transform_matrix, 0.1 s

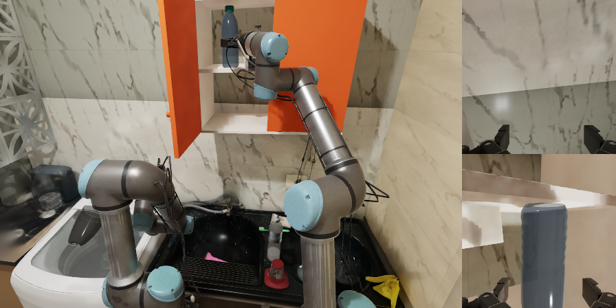R 487 142 1002, 86 50 6, -50 86 -3, 88. L 406 527 507, 84 24 48, -25 97 -5, 88. Camera -545 1 996, 90 14 -41, 15 -99 0
right matrix: 0.067 -0.503 0.862 0.487 0.006 0.864 0.504 0.142 -0.998 -0.028 0.061 1.002; gripper: 0.088
left matrix: 0.476 -0.253 0.842 0.406 0.083 0.966 0.244 0.527 -0.875 -0.046 0.481 0.507; gripper: 0.088

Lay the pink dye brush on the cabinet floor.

right matrix: 0.146 -0.506 0.850 0.445 0.052 0.862 0.504 0.129 -0.988 -0.029 0.153 1.029; gripper: 0.047
left matrix: 0.477 -0.253 0.842 0.407 0.083 0.966 0.244 0.527 -0.875 -0.046 0.482 0.507
